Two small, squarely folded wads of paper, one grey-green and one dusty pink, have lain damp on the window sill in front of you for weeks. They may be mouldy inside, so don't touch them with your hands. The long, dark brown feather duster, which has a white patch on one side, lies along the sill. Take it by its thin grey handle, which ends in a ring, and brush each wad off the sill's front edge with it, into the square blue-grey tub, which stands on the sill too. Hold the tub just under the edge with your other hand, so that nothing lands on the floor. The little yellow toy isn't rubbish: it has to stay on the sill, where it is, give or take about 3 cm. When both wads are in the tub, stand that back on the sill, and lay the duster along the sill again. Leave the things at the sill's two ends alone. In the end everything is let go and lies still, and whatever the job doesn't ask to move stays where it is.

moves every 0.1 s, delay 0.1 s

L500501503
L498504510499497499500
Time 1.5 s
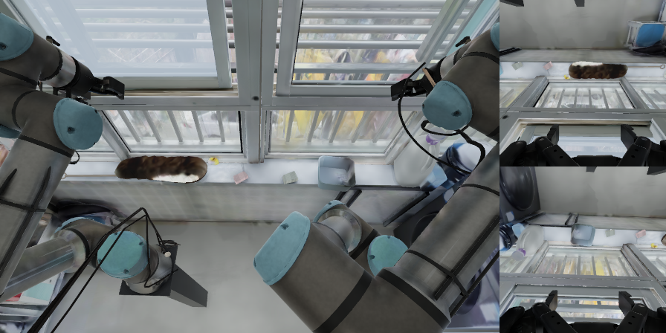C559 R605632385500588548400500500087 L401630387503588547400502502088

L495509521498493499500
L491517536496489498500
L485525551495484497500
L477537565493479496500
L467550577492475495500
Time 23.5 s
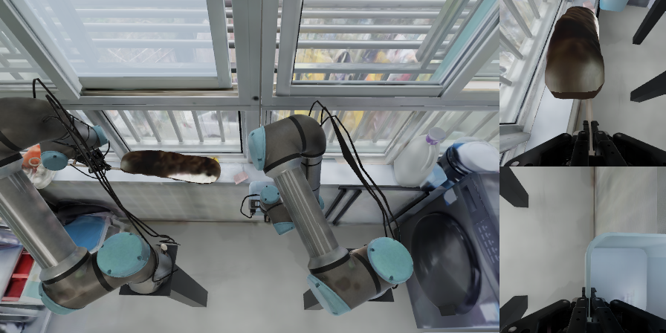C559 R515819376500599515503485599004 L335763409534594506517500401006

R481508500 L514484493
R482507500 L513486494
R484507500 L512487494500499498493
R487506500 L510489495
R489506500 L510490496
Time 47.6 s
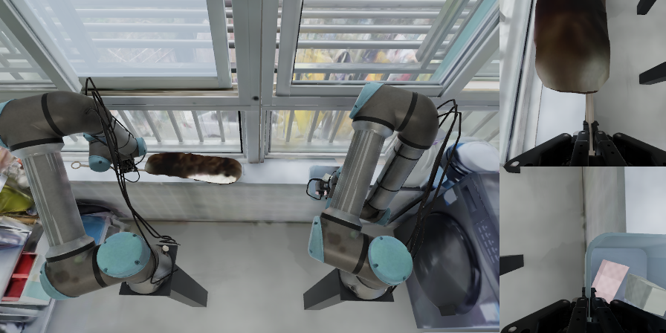C559 R590802389501599514507486599004 L351792424518598501503500400006

R509500513500501500495 L477514504499501503494
R509500513 L477514504
R509499513 L477514504500501502494
R509499513500502500495 L477514504
R509499512 L478514503500501502494
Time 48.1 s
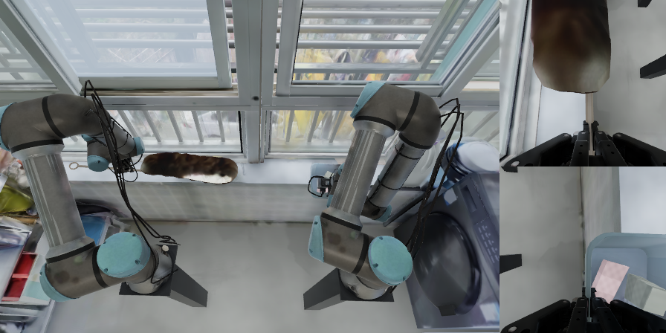C559 R592802392501599514508486599004 L345796426515599500502500400006

R509499512 L478514503
R509499512 L478514503500501503494
R509499513 L478514503
R509499513501502500495 L478514504
R509499513 L478515504499501502494
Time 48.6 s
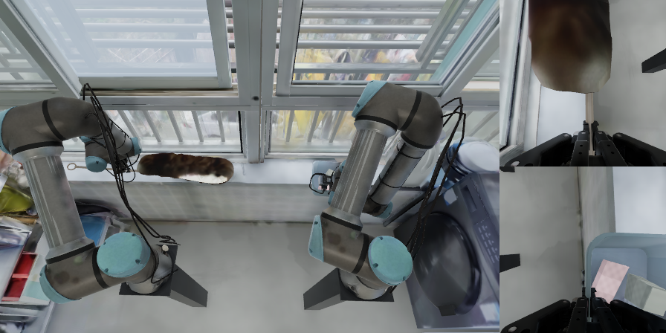C559 R594802396501599514509486599004 L338799427513599501501501400006

R509499513 L478515504499501502494
R509499513 L478515503
R508499512 L479514503499501502494
R508499512 L478514503500501503494
R508499512500501500495 L478514503
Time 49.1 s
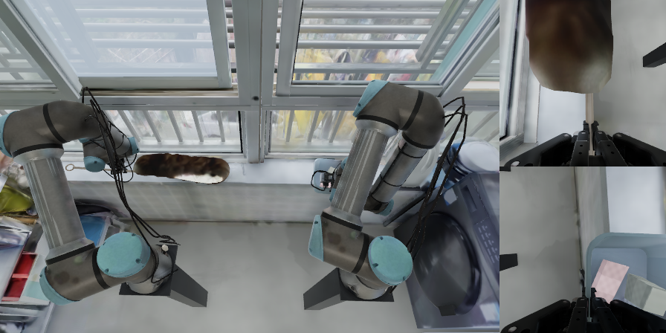C559 R596802399501599514510485598004 L332803429512599500500500400006

R509499513 L477514503500501503494
R509499513 L477513503
R509499513500502500495 L477513503500501503494
R509499513 L477513503
R509499513 L477514503
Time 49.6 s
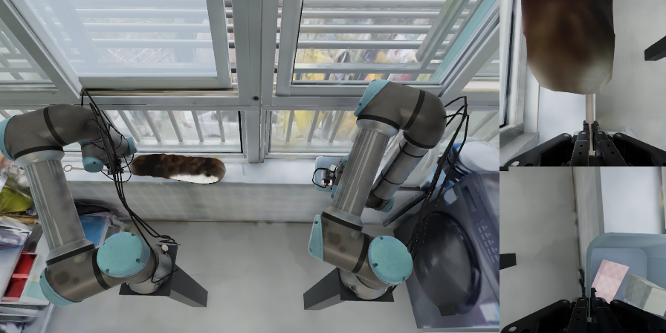C559 R598802402501599514511486598004 L326807430509600500499501400006

R509499512 L478513502499501502494
R509499512 L478513502
R509499512500501499495 L477513502499501503494
R509500512 L477512502
R509500513500502499495 L476512502500501503494
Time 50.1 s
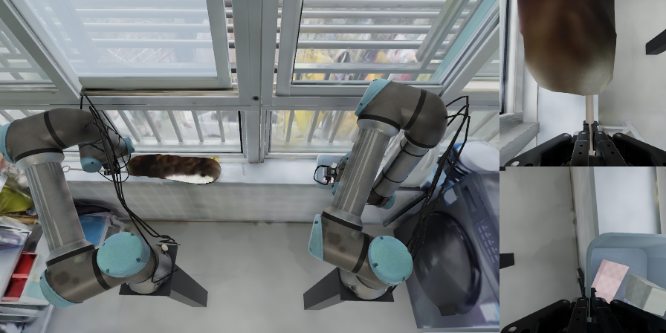C559 R600802405501599514512486598004 L320810431507600500498500400006

R509500513 L476512502
R509500513 L477512502500501503494
R508502511 L477512502
R507504510 L478512502
R506506508 L479511501499500502494
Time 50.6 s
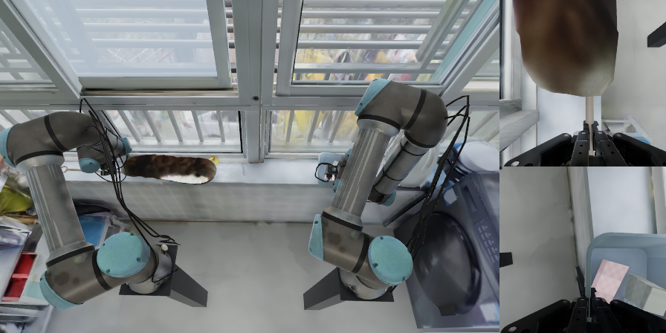C559 R602802409502599514513486598004 L313813432504600500497500400006

R505506506 L482510501
R503508504 L483509500499500502494
R503508502 L484508500
R502508501 L485508500500500502494
R502508501 L486508500
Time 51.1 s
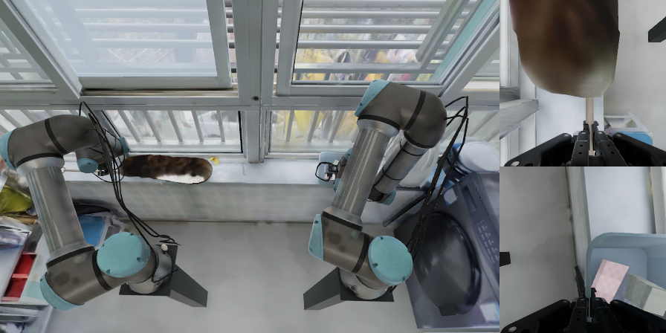C559 R603804410502599514514486598004 L308815433503600500496500400006

R502507501 L487508500
R501506501 L488507500500501502494
R501506501 L489506500
R501505501 L490506499
R501504501 L492505499
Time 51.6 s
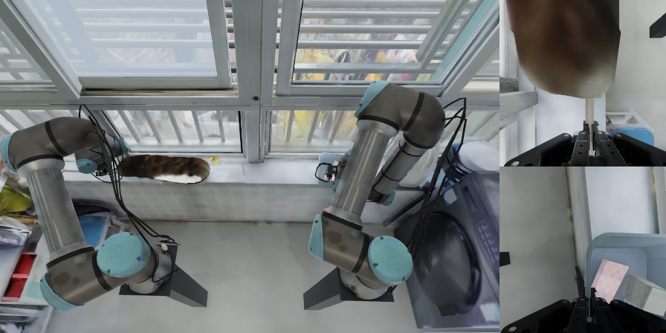C559 R604806410502599514514486598004 L304817434501600500496500400006

R501504501 L493506498
R501503501 L495507498
R501503501 L495507498
R501503501 L496507498499500501493
R501503501 L496507498499500501493
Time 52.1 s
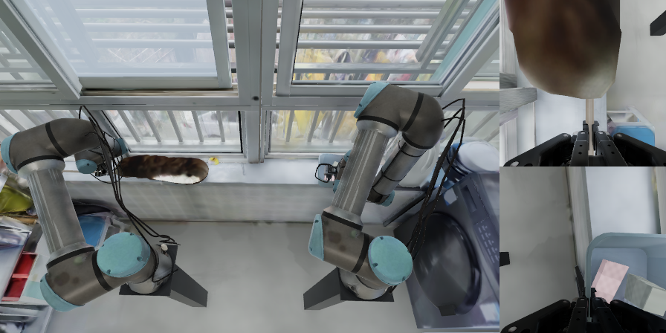C559 R604807410502599514514486598004 L303818434501600500495500400007

R501503501 L497507498499500501493
R501503501 L497506498
R501503501 L497506498
R501503501 L498506498
R501502501 L498505498
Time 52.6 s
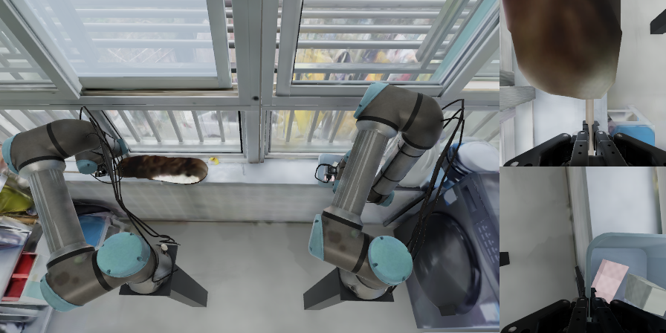C559 R604808410502599514514486598004 L302819434500600500495500400008

R501502501 L498506498
R501503501 L498506498
R501503501 L498506497
R501504501 L498506497
R501504501 L499506497
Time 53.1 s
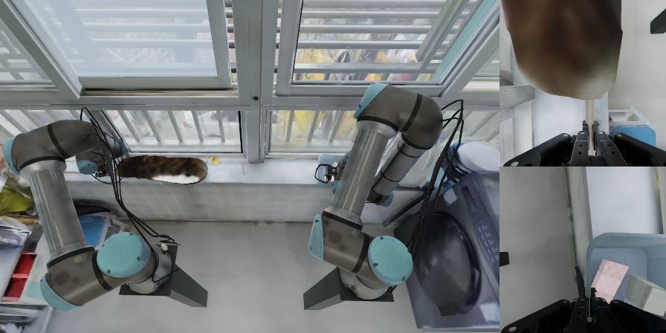C559 R604809410502599514514486598004 L302821434500600500495500400008

R501504501 L499505497
R501503500 L499504498
L499503498
L499503498
L499502498
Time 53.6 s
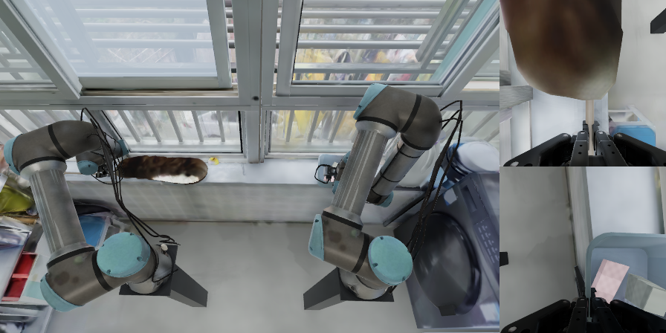C559 R604810411502599514514486598004 L302821434500600500495500400007

L499502498
hold
hold
hold
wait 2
R500500500500501500535 L500499501501500500533
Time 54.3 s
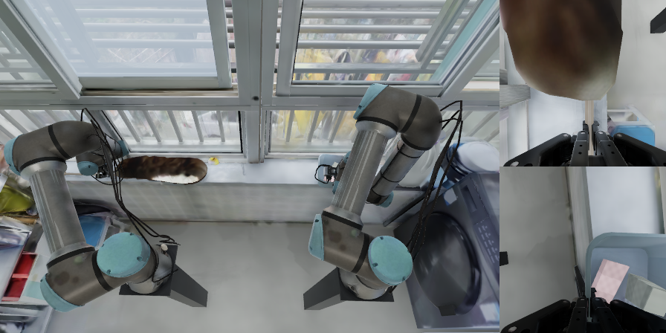C559 R604810411502599514514486598004 L302822433500600499495499400007

R500500500500501500535 L500499501501500500533
R500500500500501500535 L500499501501500500533
R500500500500501500535 L500500500500500499533
R500500500500500500526 L500499500500500499520
R500500500500500500511 L500499500
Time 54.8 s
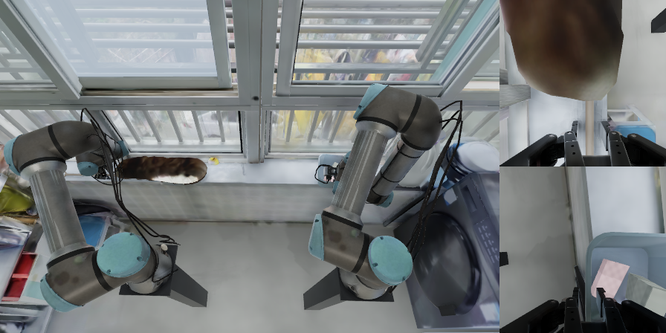C559 R604810411502599514514486598034 L302822433500600500495500400038

hold
hold
hold
hold
hold
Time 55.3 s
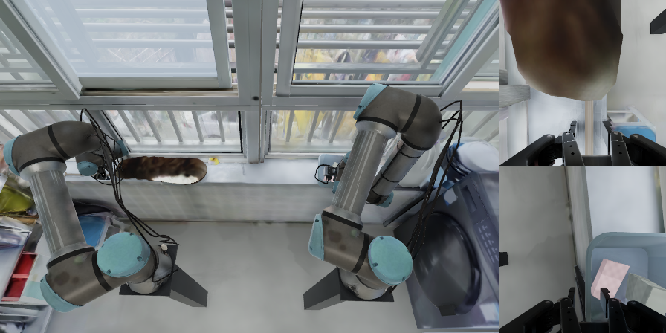C559 R604810411502599514514486598040 L302822433501600500495500400040

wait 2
R499494499 L500495500
R499488498 L500489500
R499482497 L500484499
R500480497 L501483498
R500478496500500500540 L501482496500500500540
R500478495500500501540 L501481493500500500540
R500477494500500501540 L500481491500500500540
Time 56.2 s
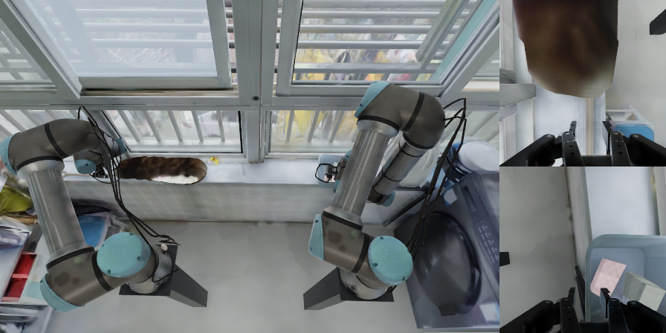C559 R604806410502599514514486598040 L302817434500600500495500400040

R500478493500500501540 L500482490500500500540
R499477493500500500536 L500481489500500500531
R499477492500500500521 L500481488500500500515
R499476492500500500507 L500481487500500500507
R500475492500500500507 L499481486500500500507
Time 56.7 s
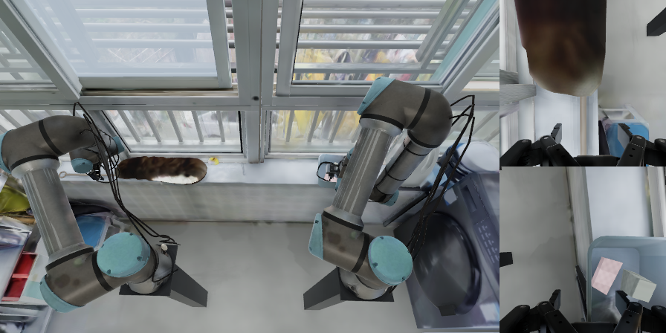C559 R604799408502599514514486598082 L302812431500600500495500400084

R500475492 L499481485
R500475492 L499481485
R500475492 L499481485
R499479493 L500484487
R499485495 L500488491
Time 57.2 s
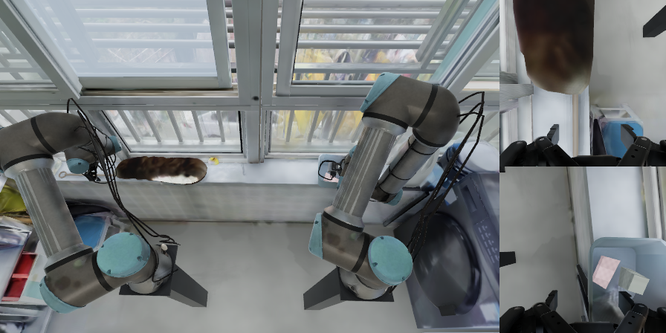C559 R604792406502599514514486598087 L301806427500600500495500400087

R499490496 L500493494
R500494498 L500496496
R500497499 L500499498
R500498499
hold
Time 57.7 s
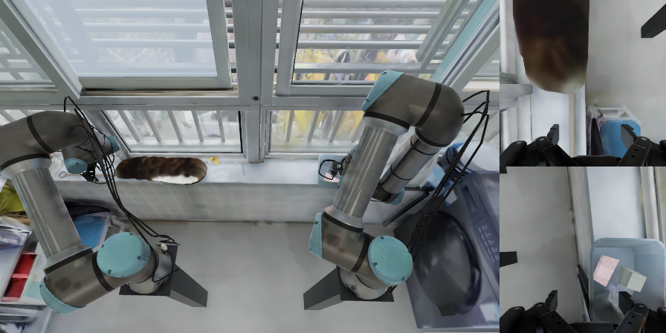C559 R604790405502599514514486598087 L301803425500600500495500400087

hold
hold
hold
hold
hold
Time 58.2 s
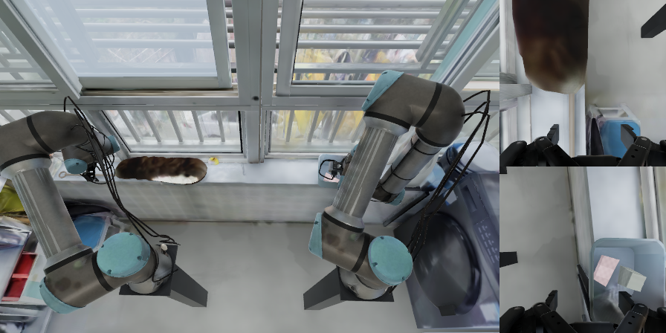C559 R604789404502599514514486598087 L301803425500600500495500400087

hold
hold
hold
hold
hold
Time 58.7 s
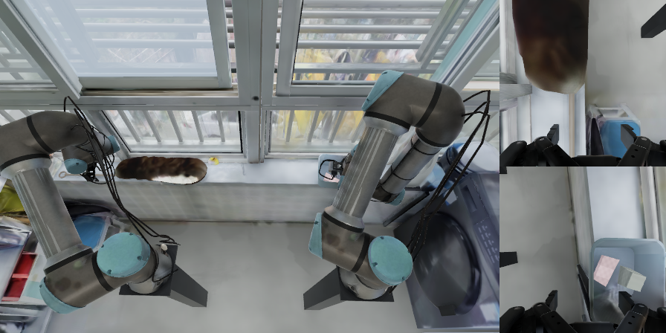C559 R604789404502599514514486598087 L301803425500600500495500400087

hold
hold
hold
hold
hold
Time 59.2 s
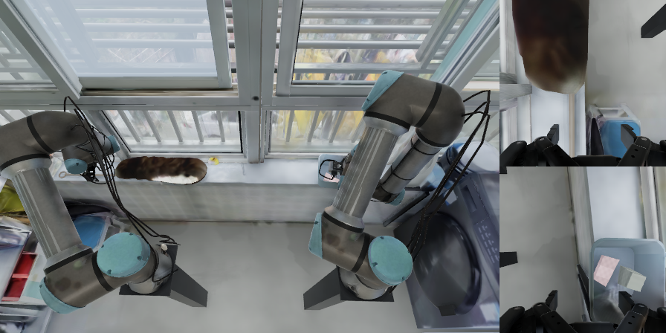C559 R604789404502599514514486598087 L301803425500600500495500400087

done
